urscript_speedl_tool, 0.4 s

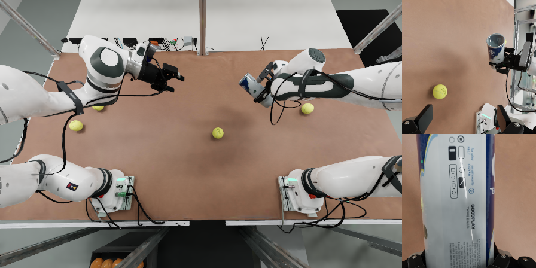R 317 751 506, -24 96 17, 61 1 79, 76. L -103 572 445, 80 60 3, 60 -80 2, 89. Camera 936, -1 94 35, 100 1 0

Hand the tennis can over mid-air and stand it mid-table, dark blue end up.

speedl(in_tool([0.100, -0.107, 0.007, 0.24, 0.17, -0.64]), a=5) # right
rq_move(151) # right
speedl(in_tool([-0.043, 0.030, 0.139, -0.26, -0.02, -0.02]), a=5) # left
rq_move(0) # left
